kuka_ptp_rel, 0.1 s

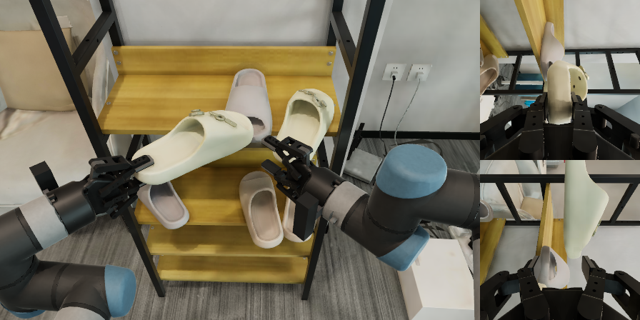R joints -192 -79 61 22 33 -274, 643 -43 902, 71 71 -4, 2 3 100, 56. L joints -183 -89 98 -184 -134 -86, 577 184 923, 68 -73 -6, 4 -5 100, 28. Camera 151 -9 1401, 69 3 -72, 4 -100 -1

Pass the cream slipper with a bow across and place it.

R: PTP_REL {A1 -0.82, A2 1.27, A3 -1.73, A4 -0.27, A5 -3.97, A6 0.68}
R: GRIP(55.9)
L: PTP_REL {A1 0.07, A2 -0.15, A3 -0.08, A4 0.71, A5 -0.90, A6 0.60}
L: GRIP(0.0)
